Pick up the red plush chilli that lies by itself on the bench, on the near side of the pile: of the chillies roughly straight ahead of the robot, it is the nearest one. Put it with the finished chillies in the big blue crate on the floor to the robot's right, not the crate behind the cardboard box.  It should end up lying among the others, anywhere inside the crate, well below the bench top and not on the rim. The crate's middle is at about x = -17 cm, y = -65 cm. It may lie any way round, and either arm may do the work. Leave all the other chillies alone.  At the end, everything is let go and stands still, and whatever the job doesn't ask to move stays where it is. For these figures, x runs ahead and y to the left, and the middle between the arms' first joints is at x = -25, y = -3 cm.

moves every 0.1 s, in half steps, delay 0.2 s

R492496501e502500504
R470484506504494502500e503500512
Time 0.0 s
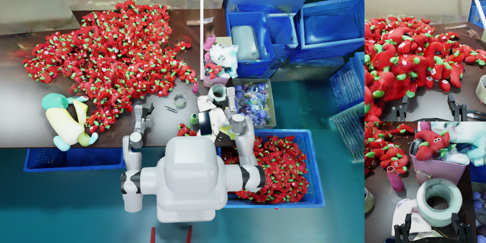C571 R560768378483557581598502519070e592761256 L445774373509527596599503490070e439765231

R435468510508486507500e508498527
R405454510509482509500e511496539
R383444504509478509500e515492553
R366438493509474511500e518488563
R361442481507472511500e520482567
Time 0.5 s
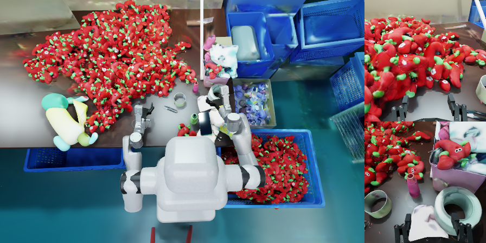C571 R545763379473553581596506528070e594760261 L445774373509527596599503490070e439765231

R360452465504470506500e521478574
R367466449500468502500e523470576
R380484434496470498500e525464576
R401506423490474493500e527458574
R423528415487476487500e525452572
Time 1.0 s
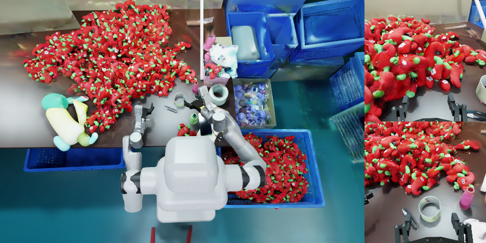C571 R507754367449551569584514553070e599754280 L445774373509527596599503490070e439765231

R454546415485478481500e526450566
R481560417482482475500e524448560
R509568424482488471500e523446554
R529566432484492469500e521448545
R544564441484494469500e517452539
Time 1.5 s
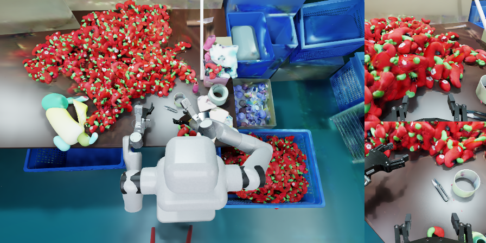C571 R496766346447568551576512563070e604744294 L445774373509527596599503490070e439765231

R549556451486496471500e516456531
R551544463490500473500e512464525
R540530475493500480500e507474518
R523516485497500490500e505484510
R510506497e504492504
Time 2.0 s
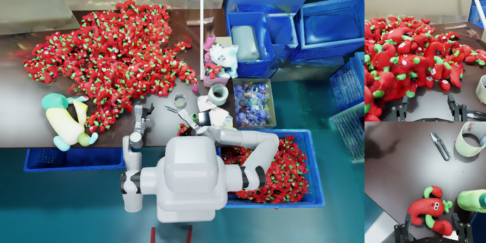C571 R507781332466586538576502565070e608734301 L445774373509527596599503490070e439765231

R504500500
hold
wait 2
R489502515498504496500
R476504532495508492500
R467508542497508492500e446482559
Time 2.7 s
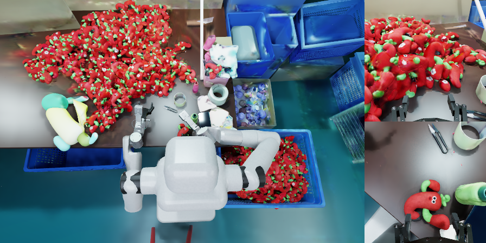C571 R509783331469588537577500564070e608732303 L445774373509527596599503490070e439765231

R467512544498508494500e452472557
R475524540498506494500
R478532537498506494500
R482542525498504496500e468484528
R483544521498504498500e474478528
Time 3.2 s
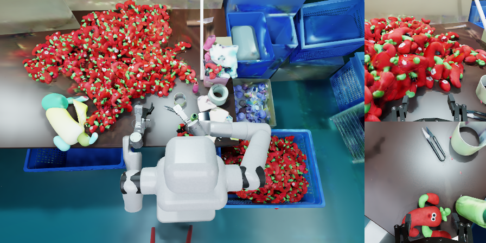C571 R503787340477591535581498559070e598730313 L445774373509527596599503490070e439765231

R492544524
R493546520500502496500
R495546510
R494544504e485496509
R498534502e489488511
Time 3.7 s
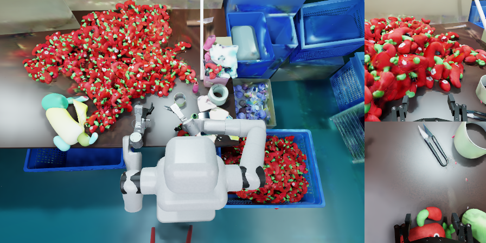C571 R500798345480591535582496557070e592728317 L445774373509527596599503490070e439765231

R499522508
R499508508502500500460
R500504502500500500460
R500502500500500500460
R500502500500500500460
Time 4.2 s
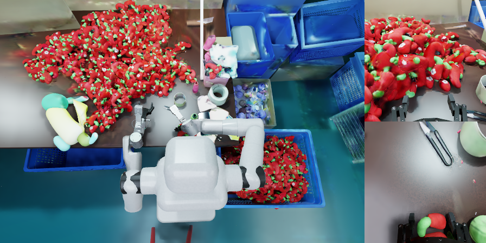C571 R499804346480592535582497557049e590728318 L445774373509527596599503490070e439765231

R500502500500500500461
R502502500500500500461
R496470498500494500490
R488438497500488498490
R484402505502482500490
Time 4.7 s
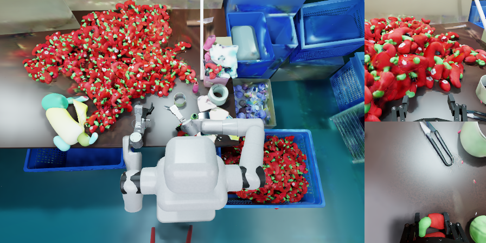C571 R499804345480592534582497557040e590727319 L445774373509527596599503490070e439765231

R485388509502480502490e510418531
R501382514504478502490e522404528
R513380521506474500490
R530386526506474500490
R540392529506474500490
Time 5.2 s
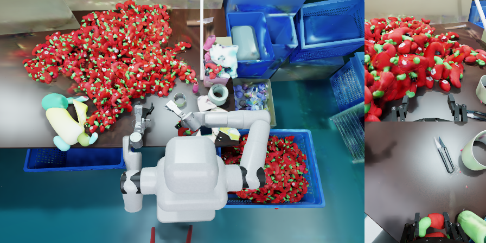C571 R497782344475593528571498571040e593713323 L445774373509527596599503490070e439765231

R558404532504476500490
R570410533504476502490e571434463
R548448525504488500490e546454473
R523478518
hold
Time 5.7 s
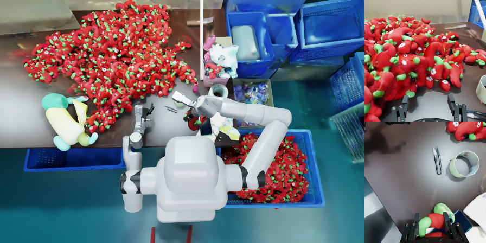C571 R509759349468592523553498585040e606698319 L445774373509527596599503490070e439765231

hold
hold
R504502500500500502490e504502496
R518510505498506504490e517510487
R537524512496514506490e532520474
R557538516495522508490e545528459
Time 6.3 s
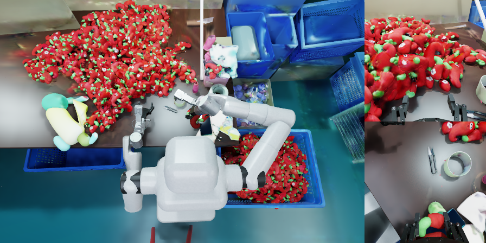C571 R511758350468592524553497585040e609696316 L445774373509527596599503490070e439765231

R577552515495526508490e558532442
R600564511493530508490e567532424
R618572504494534506490e570526408
R639578493494534504490e571516392
R654580478496534500490e566502382
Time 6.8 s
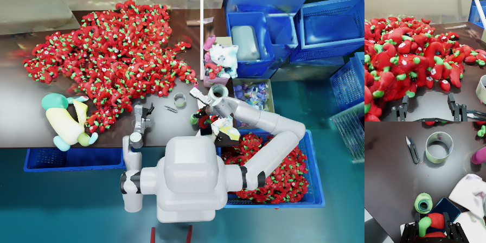C571 R529769355467590528569502572040e621702303 L445774373509527596599503490070e439765231

R669578461496532494490e558484374
R672572441497528488490e546468373
R675562427497524484490e534450376
R670550413495518482490e522434383
R663536404493512478490e509422394
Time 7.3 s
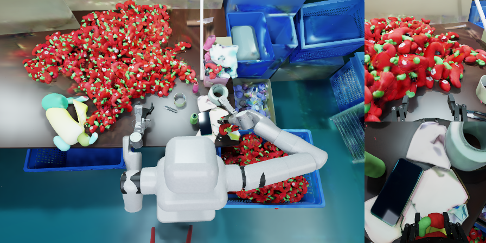C571 R567786349479591536585499553040e635699275 L445774373509527596599503490070e439765231

R649520404494506476490e496414410
R633510399492502475490e487408427
R615502399489498477490e480412443
R594494412489496479490e477420456
R575490429491496483490e478434470
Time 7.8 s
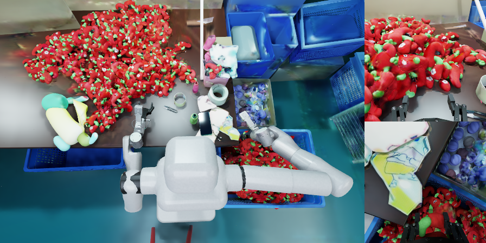C571 R606792325500595532585483549040e636679252 L445774373509527596599503490070e439765231

R552490447493496487490e481450483
R530492468495498492490e489470491
R511496487e494488498
hold
hold
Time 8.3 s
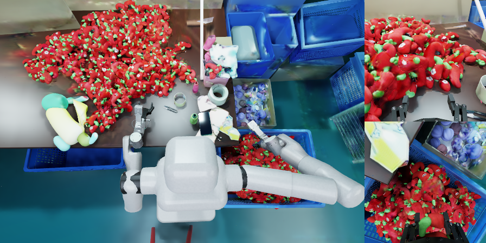C571 R617790314508596528582478552040e632668247 L445774373509527596599503490070e439765231

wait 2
R496510502500502504490e504506504
R488538501501510514490e511524515
R482576497502522524490e520548527
R479610491502530528490e525570542
R479632485500536528490e525590554
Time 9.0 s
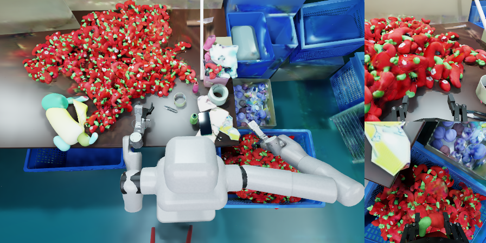C571 R616794314503596528586483548040e633671249 L445774373509527596599503490070e439765231

R484650471498540524490e520602561
R497654460497540516490e512606565
R505648448496534506490e500604566
R516634441496528498490e492596562
R521608449496520494490e486582555
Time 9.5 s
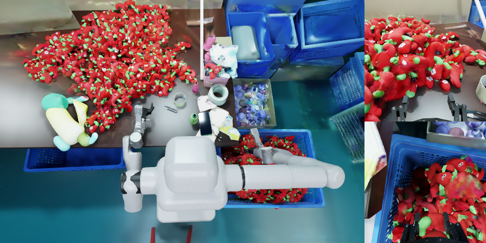C571 R614828309495595531599501515040e638692261 L445774373509527596599503490070e439765231

R522574475501512492490e485562543
R515544489502506494490e488540527
R504520494e495518512
R502506500
hold
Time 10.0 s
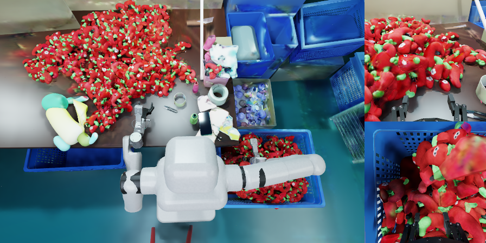C571 R618848299503595531600497501040e635708272 L445774373509527596599503490070e439765231

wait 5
R502518506
R501536510
R497544512
R497546510
R498544506
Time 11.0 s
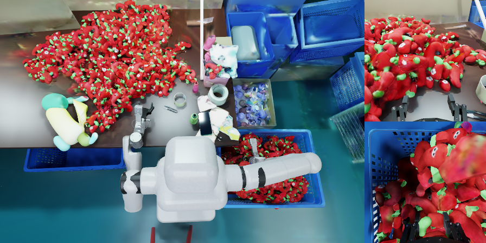C571 R619853301504595531600496500039e634712274 L445774373509527596599503490070e439765231

R498540504
R496532500
R498524500
R500512500498500500531
R502504498498500498531
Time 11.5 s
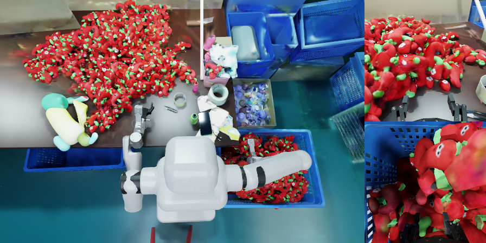C571 R618862302503595531600497500039e630721277 L445774373509527596599503490070e439765231

R502502498500500500527
R498500500500500500509
hold
hold
hold
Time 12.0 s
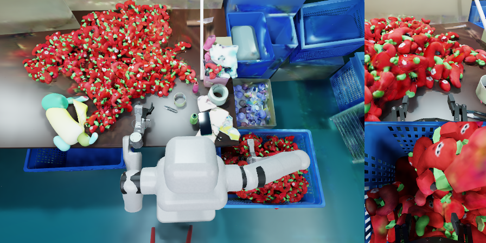C571 R619863302504595530600496500069e630721278 L445774373509527596599503490070e439765231

hold
R498478498
R498456496
R504432494
R504416494
R504410496
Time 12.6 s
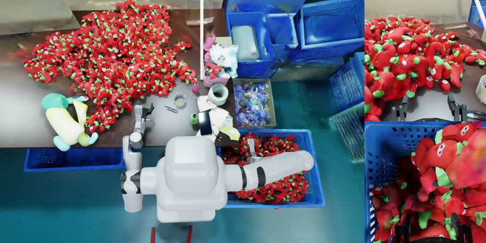C571 R618857301503595530600496501069e632716276 L445774373509527596599503490070e439765231

R504408498
R506408498
R506408502
R506444504
R506478506
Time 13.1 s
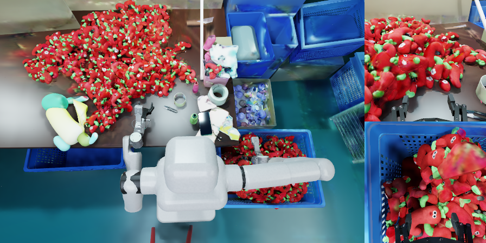C571 R617836299503596529600496501069e637699266 L445774373509527596599503490070e439765231

R502496502
hold
hold
hold
hold
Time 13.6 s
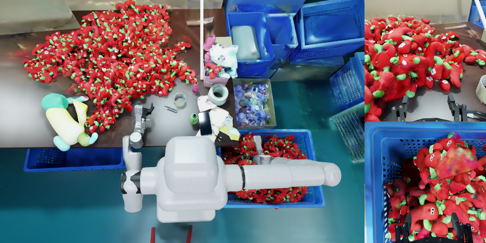C571 R618831300504595530600496500069e638694262 L445774373509527596599503490070e439765231

hold
hold
hold
hold
hold
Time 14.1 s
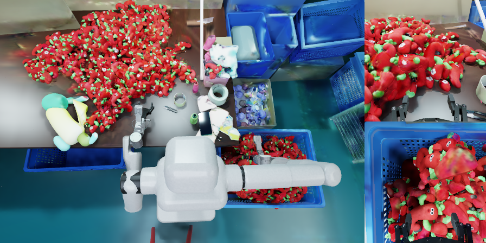C571 R618831300504595530600496500069e638694262 L445774373509527596599503490070e439765231

hold
hold
hold
hold
hold
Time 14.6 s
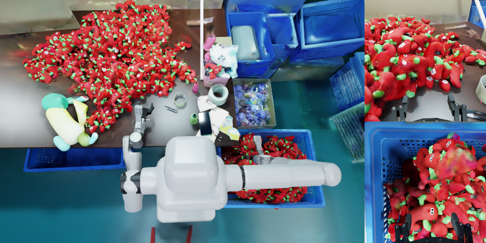C571 R618831300504595530600496500069e638694262 L445774373509527596599503490070e439765231

done
